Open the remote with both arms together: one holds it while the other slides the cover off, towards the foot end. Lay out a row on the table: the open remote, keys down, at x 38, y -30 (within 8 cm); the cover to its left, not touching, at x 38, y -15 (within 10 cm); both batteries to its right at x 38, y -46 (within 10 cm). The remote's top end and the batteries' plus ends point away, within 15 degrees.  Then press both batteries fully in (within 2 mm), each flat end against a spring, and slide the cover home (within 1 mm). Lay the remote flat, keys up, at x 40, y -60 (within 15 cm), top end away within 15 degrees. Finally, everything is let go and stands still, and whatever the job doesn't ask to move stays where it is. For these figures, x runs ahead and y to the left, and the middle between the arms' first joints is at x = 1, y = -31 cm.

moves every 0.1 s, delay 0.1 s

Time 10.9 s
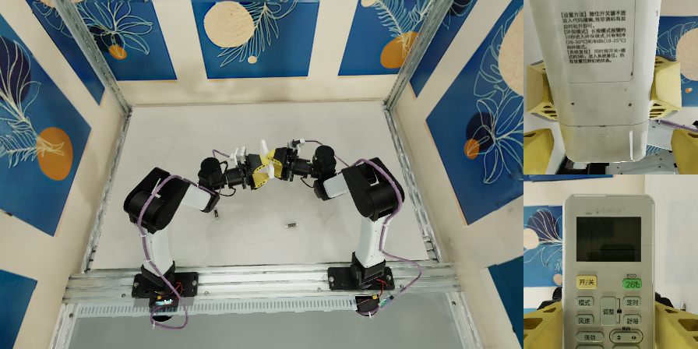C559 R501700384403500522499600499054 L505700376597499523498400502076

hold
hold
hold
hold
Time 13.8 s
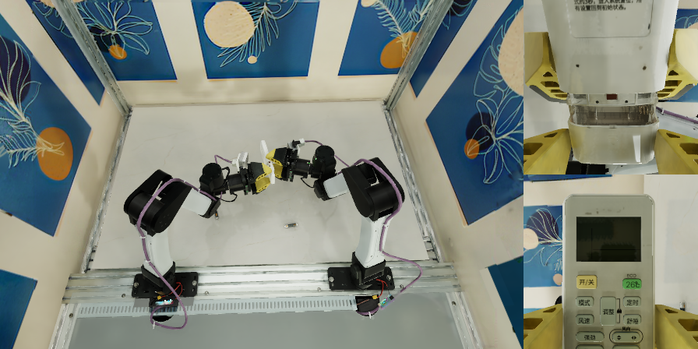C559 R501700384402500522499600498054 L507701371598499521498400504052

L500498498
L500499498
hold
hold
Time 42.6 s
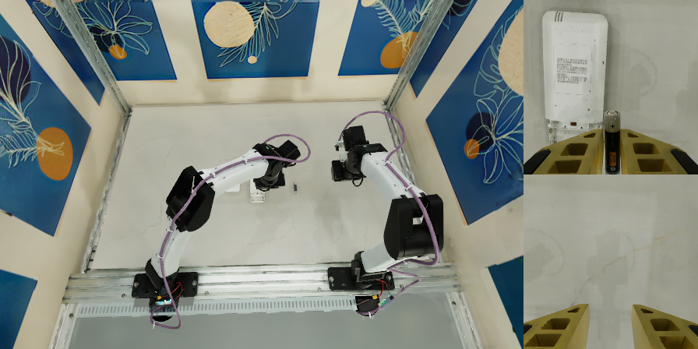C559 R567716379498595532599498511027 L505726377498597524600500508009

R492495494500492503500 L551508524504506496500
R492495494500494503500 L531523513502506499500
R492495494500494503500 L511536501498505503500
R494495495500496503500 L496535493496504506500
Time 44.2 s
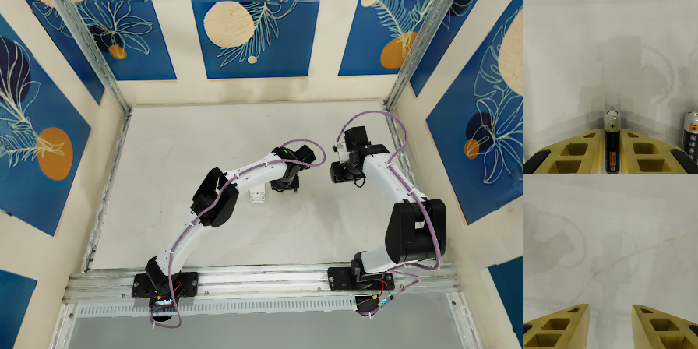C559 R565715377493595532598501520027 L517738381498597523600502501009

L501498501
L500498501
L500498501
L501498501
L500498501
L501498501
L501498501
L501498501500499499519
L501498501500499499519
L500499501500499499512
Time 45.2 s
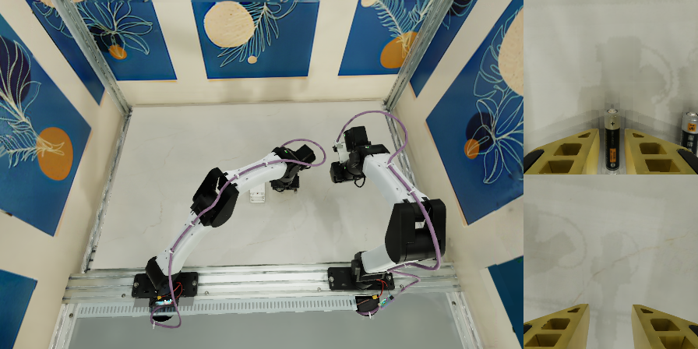C559 R565715377493595532598501520027 L517738381498597524600501501021

L500499500
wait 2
L497496498499500501500
L494492496498500502500
L494486495498500503500
L493482493497500503500
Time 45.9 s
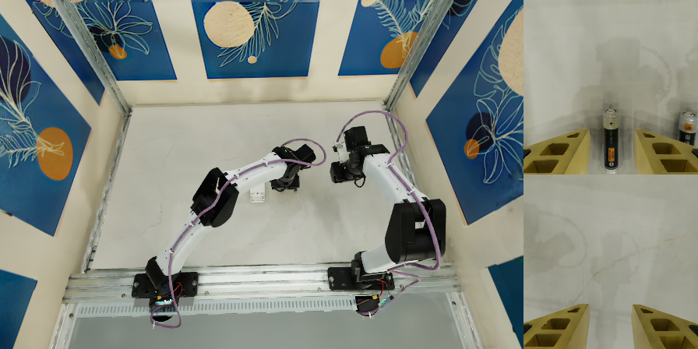C559 R565715377493595532598501520027 L517737381499597524600501501027

L496477497498500501500
L499475501499500500500
L499481500
L498491497
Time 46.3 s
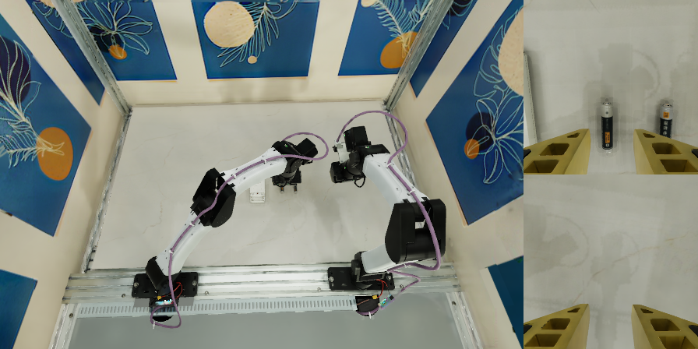C559 R565715377493595532598501520027 L519729382501597526600499501027

L493504493497500503500
L492507492496500504500
L492507493497500503500
L492507493497500503500
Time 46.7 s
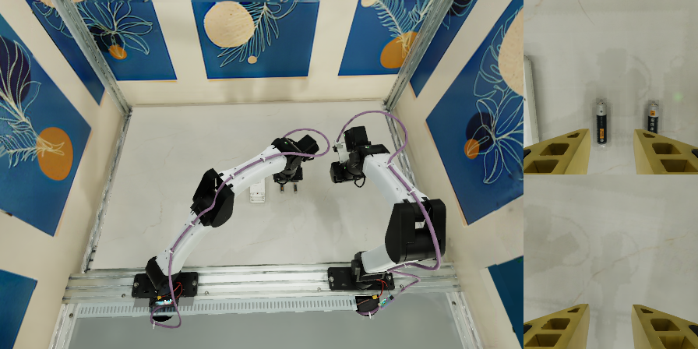C559 R565715377493595532598501520027 L519727383502596526600498501027

L493506494497500503500
L496501496
L499499498
hold
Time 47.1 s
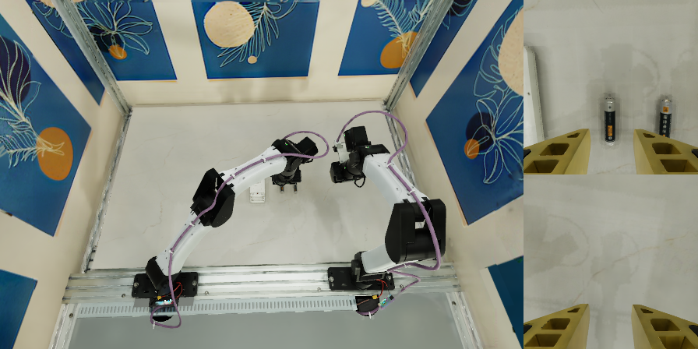C559 R565715377493595532598501520027 L517729381499597524600501501027

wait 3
L500506501
L499513502
L499516502
L502515504
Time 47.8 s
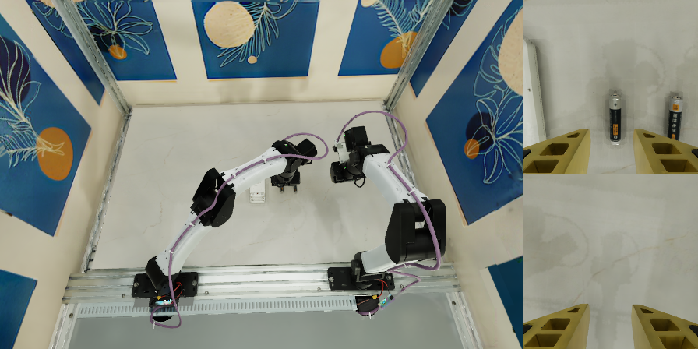C559 R565715377493595532598501520027 L516732380496598521600503501027

L506509507503501496500
L506508508503501496500
L506507508503501497500
L506504508503501497500
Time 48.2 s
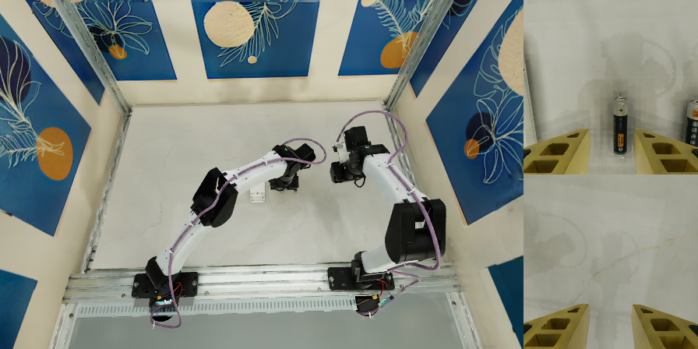C559 R565715377493595532598501520027 L515736379496598521600504501027

L505506508503501497500
L504509507502501498500
L503508506
L503505506502501498500
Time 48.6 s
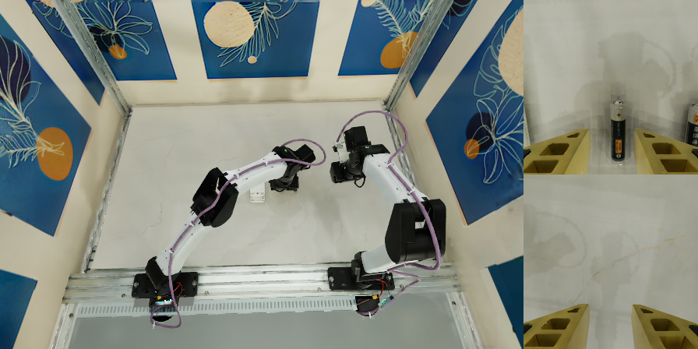C559 R565715377493595532598501520027 L516737380497598521600503501027

L503505506
L502504505
L503502506
L502502506
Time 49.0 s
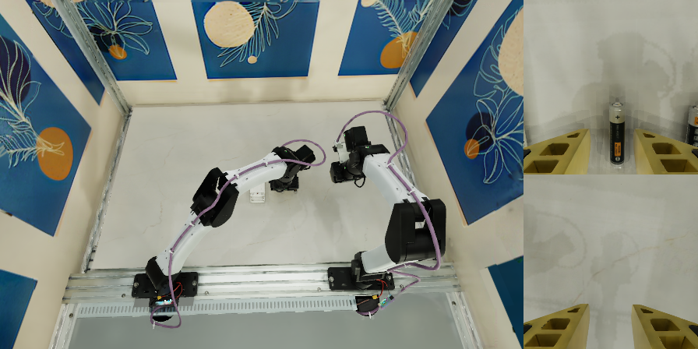C559 R565715377493595532598501520027 L516738380497598522600503501027

L502502505
L501502504
L500501502
hold
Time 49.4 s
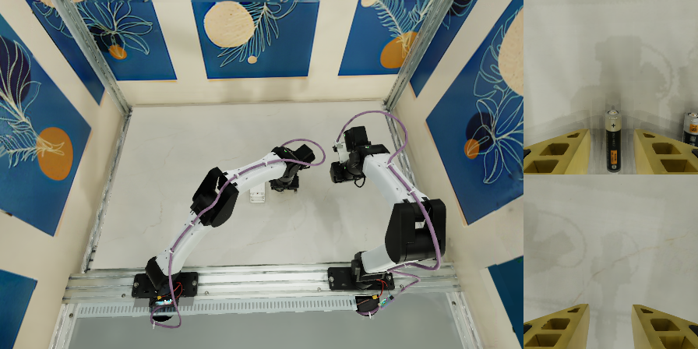C559 R565715377493595532598501520027 L517738381499597523600501500027

hold
hold
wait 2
L500500500500499500495
L500500500500499500495
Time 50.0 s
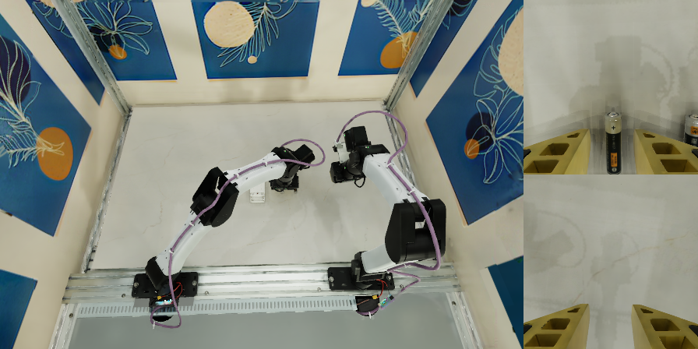C559 R565715377493595532598501520027 L517739381499597523600501500026

L500500500500499500490
L500500500500499500490
L500500500500499500490
L500500500500499500492
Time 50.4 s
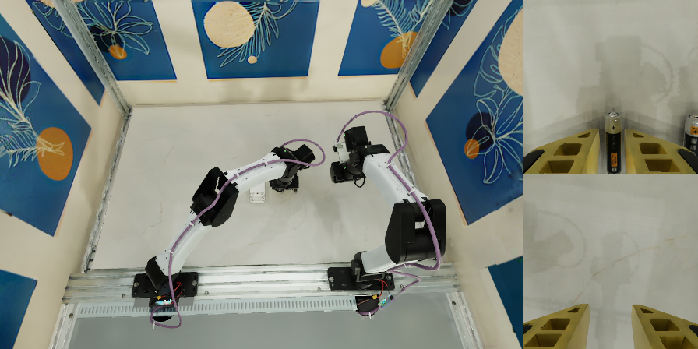C559 R565715377493595532598501520027 L517739381499597523600501500013

L500500500500500500494
L500500500500500500495
L500500500500500500495
L500500500500500500495
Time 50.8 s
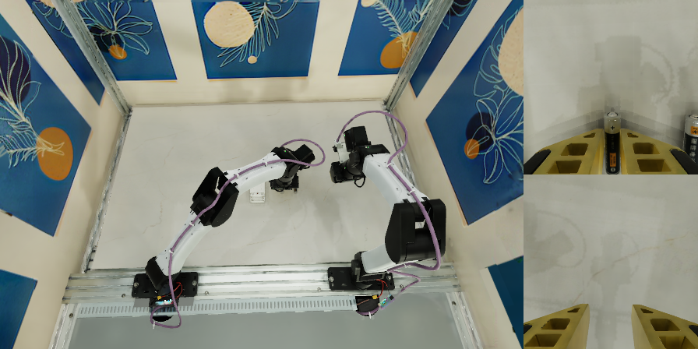C559 R565715377493595532598501520027 L517739381499597523600501500009

L499487498499500501505
L497475497
L506458503503503495500
L514449509507506490500
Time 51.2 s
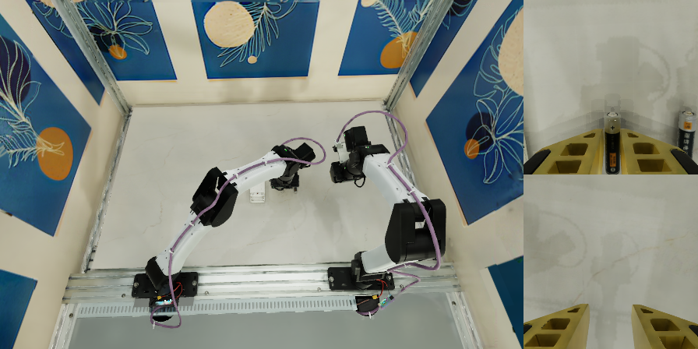C559 R565715377493595532598501520027 L517736381499597523600501500009

L511446506509513488500
L509437505512520485500
R491502502500503498500 L503444500514526484500
R483505503499505497500 L500457497514530484500
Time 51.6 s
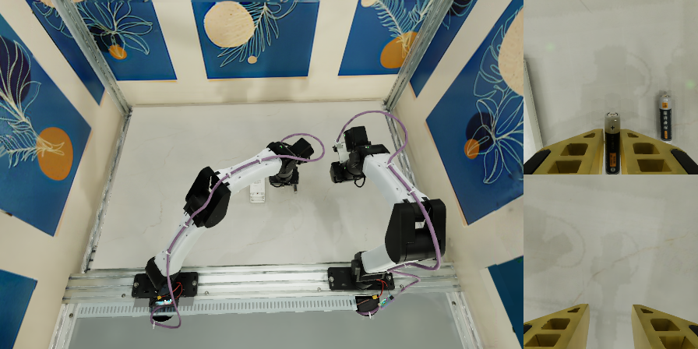C559 R565715377493595532598501519027 L517728381508596526599495490009

R464510504497507497500 L500471493514536483500
R452513506496510498500 L503476491515540482500
R444512509497512499500 L500474487516547480500
R443508511498515500500 L499469483518552477500
